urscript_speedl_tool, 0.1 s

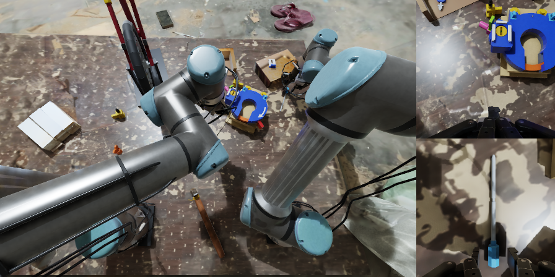R 450 756 579, 1 100 2, -92 0 40, 41. L 32 561 320, 10 97 20, 92 -1 -40, 0. Camera 780, 2 93 36, 100 -2 0

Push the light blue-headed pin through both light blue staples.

speedl(in_tool([0.000, 0.000, 0.000, 0.00, 0.00, 0.00]), a=5) # right
rq_move(136) # right
speedl(in_tool([0.000, 0.000, 0.000, 0.00, 0.00, 0.00]), a=5) # left
rq_move(254) # left
